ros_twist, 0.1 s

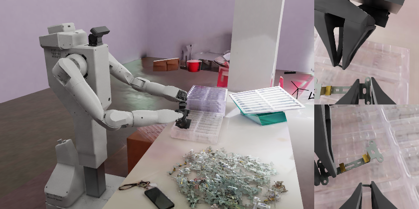R 674 191 79, 13 74 -66, 99 -17 0, 12. L 631 221 96, 15 -70 -69, -98 -21 0, 15. Base. Camera 1059 -1595 912, -30 89 -34, 95 32 0

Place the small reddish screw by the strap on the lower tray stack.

right_twist: {linear: {x: 0.005, y: 0.003, z: 0.000}, angular: {x: 0.00, y: 0.00, z: 0.00}}
right_gripper: {position: 0.010}
left_twist: {linear: {x: 0.000, y: 0.000, z: 0.000}, angular: {x: 0.00, y: 0.00, z: 0.00}}
left_gripper: {position: 0.003}
cmd_vel: {linear: {x: 0.000, y: 0.000}, angular: {z: 0.00}}
